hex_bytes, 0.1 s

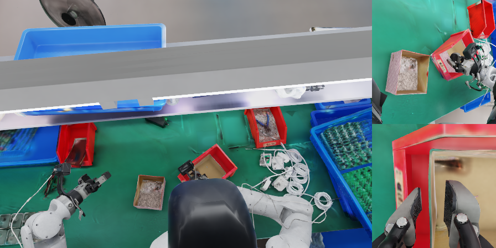R 18 1225 298, -33 83 45, 79 -2 61, 25. L -334 942 243, 46 48 75, 74 -67 -2, 120. Camera 1305, -1 90 43, 100 1 0

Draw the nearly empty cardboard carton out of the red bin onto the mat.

7F180181D7FA80E7F5D8D800800800800800800000
